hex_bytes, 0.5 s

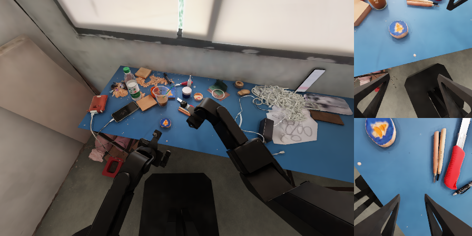R 94 538 288, -16 98 12, 59 0 80, 50. L -82 537 148, 25 82 52, 90 0 -44, 99. Base. Camera 614, 1 86 51, 100 -1 0

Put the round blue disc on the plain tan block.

80080080080080080080B80080080080080080001C93D7F57F2
